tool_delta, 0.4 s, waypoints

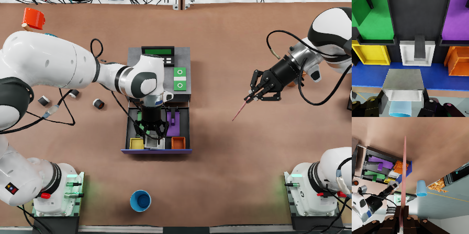R 242 714 336, -68 63 -38, 50 1 -87, 7. L -107 920 240, -5 75 -66, 100 4 -3, 56. Camera 1033, -1 93 36, 100 1 0

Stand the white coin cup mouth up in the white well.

R500500500500500500493 L507517503495496502459
